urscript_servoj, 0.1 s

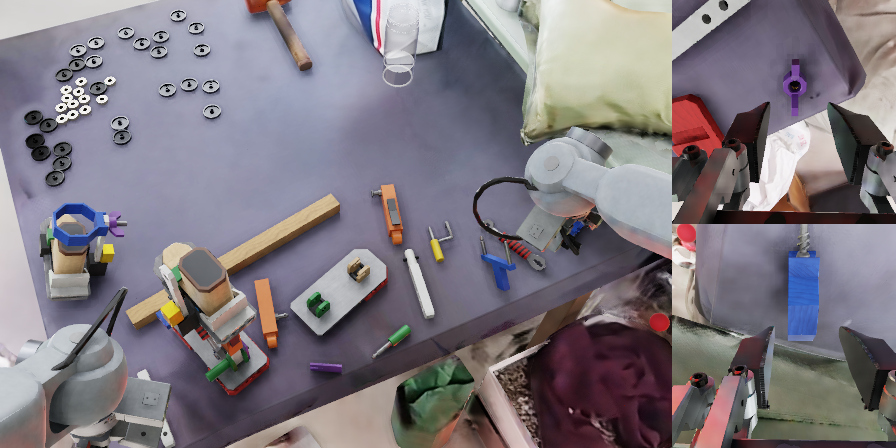R joints 0 27 -53 78 -43 -6 -69, 523 -568 96, 22 -50 -83, 92 40 0, 44. L joints -30 -54 94 -92 -5 24 57, 480 226 66, 9 15 -98, -87 50 0, 40. Camera 107 52 1030, 50 -23 -84, -42 -91 0
servoj([-0.0080, 0.4797, -0.9249, 1.3690, -0.7563, -0.1044, -1.2101]) # right
rq_move(141) # right
servoj([-0.5174, -0.9349, 1.6411, -1.6090, -0.0858, 0.4164, 0.9872]) # left
rq_move(150) # left

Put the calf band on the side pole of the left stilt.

servoj([0.0248, 0.4775, -0.9713, 1.3702, -0.7372, -0.1142, -1.1985]) # right
rq_move(140) # right
servoj([-0.5108, -0.9342, 1.6346, -1.5979, -0.0919, 0.4255, 0.9843]) # left
